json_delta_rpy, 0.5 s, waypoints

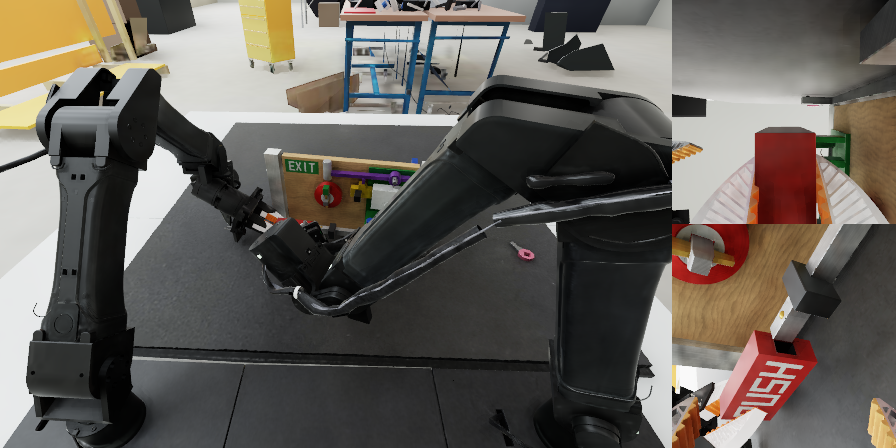R 286 49 90, 91 9 -40, -33 -42 -84, 68. L 370 129 57, -17 -87 -47, 98 -17 -3, 20. Camera -123 -2 487, 76 2 -65, 2 -100 0

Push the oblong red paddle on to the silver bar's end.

{"right": {"position": {"x": 0.3, "y": 0.5, "z": 0.4}, "rotation": {"roll": 0.3, "pitch": 0.0, "yaw": 0.0}}, "left": {"position": {"x": 3.2, "y": -1.4, "z": 8.3}, "rotation": {"roll": 0.0, "pitch": -1.8, "yaw": 0.1}, "grip": 0.05}}
